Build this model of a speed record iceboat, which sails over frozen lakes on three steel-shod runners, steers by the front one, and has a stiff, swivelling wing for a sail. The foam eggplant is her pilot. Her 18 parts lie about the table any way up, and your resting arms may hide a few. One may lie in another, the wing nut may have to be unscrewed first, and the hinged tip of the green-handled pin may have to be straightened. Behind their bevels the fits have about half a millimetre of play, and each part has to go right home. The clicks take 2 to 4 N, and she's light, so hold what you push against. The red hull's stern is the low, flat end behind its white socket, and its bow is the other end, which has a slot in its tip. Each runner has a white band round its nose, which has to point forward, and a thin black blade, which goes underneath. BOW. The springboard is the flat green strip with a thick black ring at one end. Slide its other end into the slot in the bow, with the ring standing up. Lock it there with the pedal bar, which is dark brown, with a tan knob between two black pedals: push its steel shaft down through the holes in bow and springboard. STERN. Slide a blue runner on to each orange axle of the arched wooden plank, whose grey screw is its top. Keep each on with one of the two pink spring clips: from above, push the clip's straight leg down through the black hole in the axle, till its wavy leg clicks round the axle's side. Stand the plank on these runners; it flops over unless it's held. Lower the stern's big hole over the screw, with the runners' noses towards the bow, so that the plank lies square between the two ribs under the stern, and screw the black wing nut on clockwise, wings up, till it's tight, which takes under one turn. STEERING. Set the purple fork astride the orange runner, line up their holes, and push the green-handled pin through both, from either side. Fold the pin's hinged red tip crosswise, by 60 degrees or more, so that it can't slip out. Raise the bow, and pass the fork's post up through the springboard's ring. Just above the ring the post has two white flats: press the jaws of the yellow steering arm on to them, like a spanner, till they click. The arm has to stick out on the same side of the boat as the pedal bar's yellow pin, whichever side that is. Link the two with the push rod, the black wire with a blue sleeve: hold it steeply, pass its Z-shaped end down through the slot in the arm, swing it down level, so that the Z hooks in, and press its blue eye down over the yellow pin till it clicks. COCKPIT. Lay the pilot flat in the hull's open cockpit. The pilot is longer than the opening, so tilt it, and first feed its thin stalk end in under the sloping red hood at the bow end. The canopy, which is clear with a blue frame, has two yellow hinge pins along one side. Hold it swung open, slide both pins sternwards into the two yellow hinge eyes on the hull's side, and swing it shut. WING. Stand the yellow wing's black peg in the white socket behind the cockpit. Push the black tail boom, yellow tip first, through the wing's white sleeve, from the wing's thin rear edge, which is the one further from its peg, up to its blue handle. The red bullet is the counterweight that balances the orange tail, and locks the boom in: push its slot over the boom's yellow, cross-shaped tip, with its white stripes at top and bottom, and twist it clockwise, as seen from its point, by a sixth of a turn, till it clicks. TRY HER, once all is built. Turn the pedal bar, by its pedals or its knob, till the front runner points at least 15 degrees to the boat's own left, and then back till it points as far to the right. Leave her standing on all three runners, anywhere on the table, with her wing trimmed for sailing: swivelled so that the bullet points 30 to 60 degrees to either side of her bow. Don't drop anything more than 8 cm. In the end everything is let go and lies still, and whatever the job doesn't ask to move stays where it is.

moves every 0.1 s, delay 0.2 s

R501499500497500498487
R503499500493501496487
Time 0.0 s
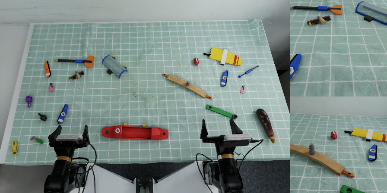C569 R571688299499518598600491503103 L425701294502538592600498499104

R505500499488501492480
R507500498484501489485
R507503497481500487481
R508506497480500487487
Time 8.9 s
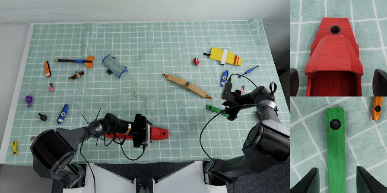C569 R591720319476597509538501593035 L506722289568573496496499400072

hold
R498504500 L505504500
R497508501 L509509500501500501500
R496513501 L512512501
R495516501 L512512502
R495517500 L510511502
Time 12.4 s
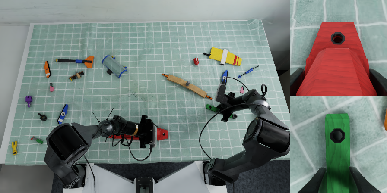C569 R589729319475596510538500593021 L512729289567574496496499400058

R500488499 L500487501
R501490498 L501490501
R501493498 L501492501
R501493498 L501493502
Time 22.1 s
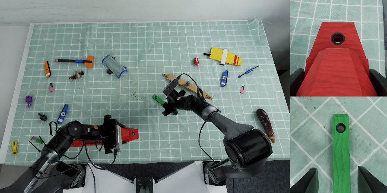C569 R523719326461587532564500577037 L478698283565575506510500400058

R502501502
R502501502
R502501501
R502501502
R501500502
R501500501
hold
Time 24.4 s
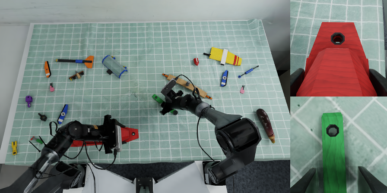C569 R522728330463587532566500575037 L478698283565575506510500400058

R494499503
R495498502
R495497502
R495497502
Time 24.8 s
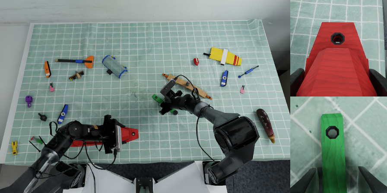C569 R521729330463587533566500575037 L478698283565575506510500400058

R495497502
R496498501
R498499500
hold
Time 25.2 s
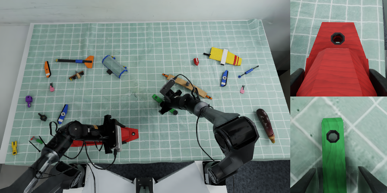C569 R520729331463587533566500575037 L478698283565575506510500400058

R499500499500499500472
R499500499500499500472
R500500499500499500485
R500500499500500500489
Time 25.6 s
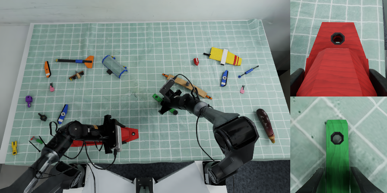C569 R520728331462586533565499576021 L478698283565575506510500400058

R500500499500500500489
R500500500500500500489
hold
hold
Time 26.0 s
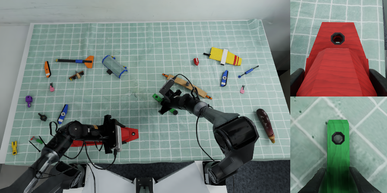C569 R520728331462586533565499576021 L478698283565575506510500400058

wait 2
R500497500
R500493500
R500489500
R500486500
R499487500
R499491500
R499494500
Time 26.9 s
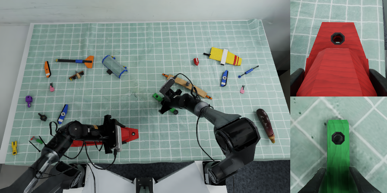C569 R520727331463587533566499576021 L478698283565575506510500400058

R499495501
R499495501
R499495501
R499495501
R499497500
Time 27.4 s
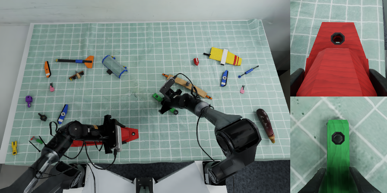C569 R520726331463587533565499576021 L478698283565575506510500400058

hold
hold
hold
hold
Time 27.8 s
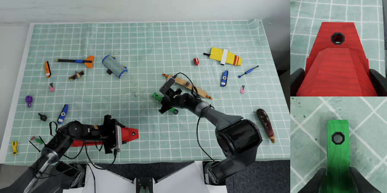C569 R520725331462587533565499576021 L478698283565575506510500400058

R501492494501497501490 L503498505502502500490
R501483487502494501490 L505496509504504501490
R503478475503489501490 L509495516507507502490
R507478466503486500490 L513494521510508502490
R508484467503486499490 L512496521511508502490
R508487465503486499490 L513502523512508503490
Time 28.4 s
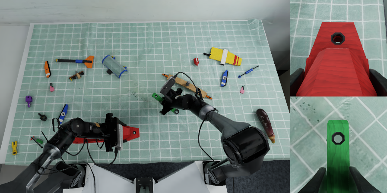C569 R520717325457584533557496582021 L480698286564577504503502400058

R508488462504484499490 L515508526513509504490
R507492469503487499490 L513507522511508503490
R505494466504486500490 L511507519510507502490
R504495462504485500490 L511507517509505502490
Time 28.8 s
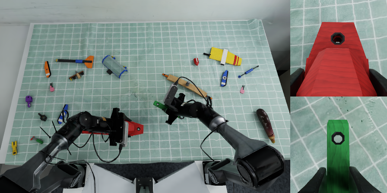C569 R522711315452582530541491591021 L484701292561579505493512401058

R504498470503488500490 L509504513507504501490
R500498471503488500490 L507499510505501500490
R498499470504488501490 L505495508504500499490
R498500472503488501490 L504494506503500498490
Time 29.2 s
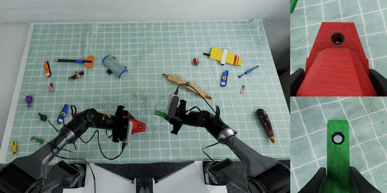C569 R523708305448581528527485595021 L485705295559580506487517402058

R494500475502489501490 L504494506503499498490
R491500479502491501490 L504494505
R491501482502493501490 L503495505
R493502486501494501490 L502497503
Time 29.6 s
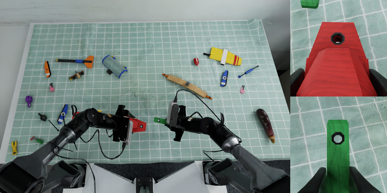C569 R522706299444579525517481597021 L486704295560580507487518403058

R494502489500496501490 L501497502
R496502493
R496503494
R495503496499500500490
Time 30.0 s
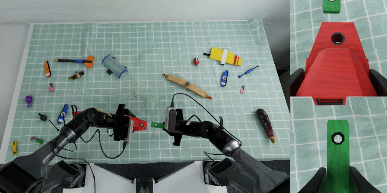C569 R519706294441578523509479597021 L487703296560579508488520403058

R493502498
R494502500
R496502502
R499502503
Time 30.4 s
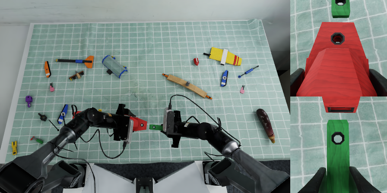C569 R517706292440577521508480598021 L487703296560579508488520403058

R500502504
R500503504
R500503504
R500502504
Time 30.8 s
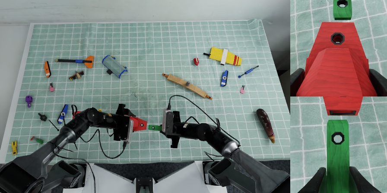C569 R516705292440577521508480598021 L487703296560579508488520403058

R500502503
R500502502
hold
hold
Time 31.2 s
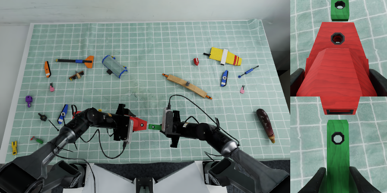C569 R516706293441578522509479597021 L487703296560579508488520403058

hold
hold
R498499500501500500508
R496499501501501501500
R494498502
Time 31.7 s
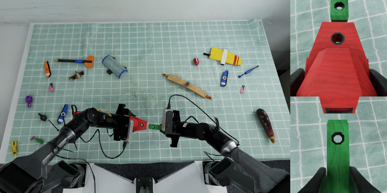C569 R516706293441578522509479597021 L487703296560579508488520403058

R493498502
R492498501
R493498501
R493499501
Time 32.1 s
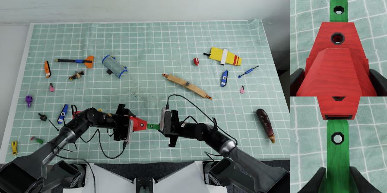C569 R514706293441577523510479597021 L487703296560579508488520403058

R494499501
R496499501
hold
hold
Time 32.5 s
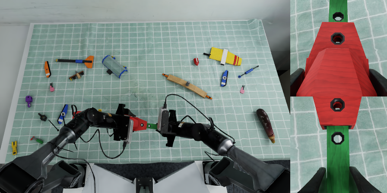C569 R512705294441577523510479597021 L487703296560579509488520403058

hold
hold
R497500500
R494499501
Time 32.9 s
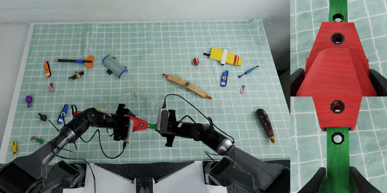C569 R512705294441577523510479597021 L487703296560579509488520403058

R492499501
R491499501
R492499501
R492499501
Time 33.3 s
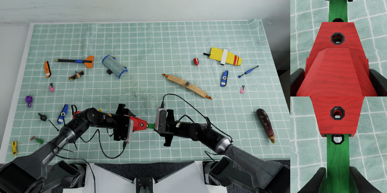C569 R510705294441577523510479597021 L487703296560579509488520403058

R492499501500501500500
R494499501
R497499500
hold
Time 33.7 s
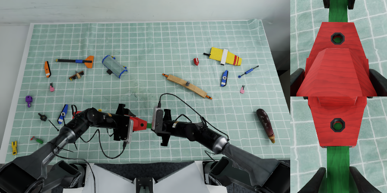C569 R507704294441577523511479597021 L487703296560579509488520403058

hold
hold
hold
R498500501
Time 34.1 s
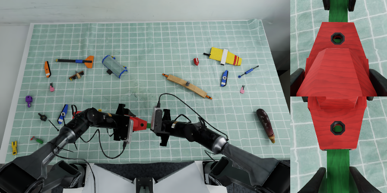C569 R506704294441577523511479597021 L487703296560579509488520403058

R495499501
R493498501
R492498501
R494499501
R497500501
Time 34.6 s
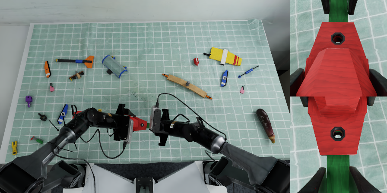C569 R504704294441577523511479597021 L487703296560579509488520403058

hold
hold
hold
R497500500500500501500
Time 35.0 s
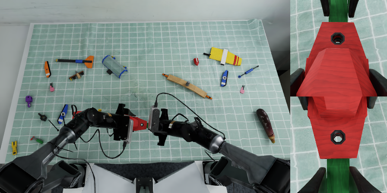C569 R504704295441578524511478597021 L487703297560579509488520403058

R495500500500500503500
R495499500500500501500
R496497499500500499500 L501500498
R496497498499500500500 L502500498
R496498499499500503500 L502499498
